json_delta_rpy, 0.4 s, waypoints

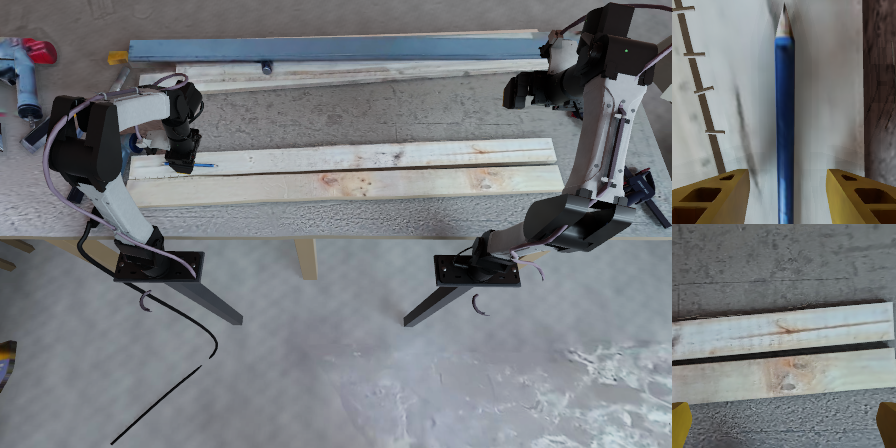R 282 -451 312, 48 -1 -88, -2 -100 0, 94. L 291 369 31, -2 17 -99, 100 -4 -2, 38. Camera -266 -26 924, 39 -2 -92, 1 -100 2

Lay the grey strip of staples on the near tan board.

{"right": {"position": {"x": 0.0, "y": 0.0, "z": 0.1}}, "left": {"position": {"x": 7.5, "y": 5.2, "z": 65.5}, "rotation": {"roll": -0.7, "pitch": -2.8, "yaw": -1.8}, "grip": 0.41}}
